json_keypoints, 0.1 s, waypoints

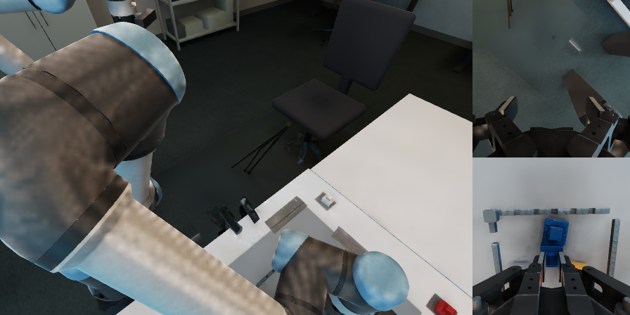R 413 -629 43, 0 0 -100, -100 -6 0, 15. L 327 250 307, -2 1 -100, -68 -73 1, 85. Camera 185 -579 712, 35 54 -77, 84 -55 0
{"right": {"points": [412.5, -629.1, 162.8, 429.8, -627.7, 42.8, 395.2, -629.7, 42.8]}, "left": {"points": [329.8, 249.6, 426.9, 291.6, 211.9, 307.5, 363.0, 288.7, 306.4]}}

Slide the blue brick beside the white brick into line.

{"right": {"points": [429.6, -630.2, 165.9, 441.7, -629.0, 45.9, 417.0, -630.4, 45.9]}}
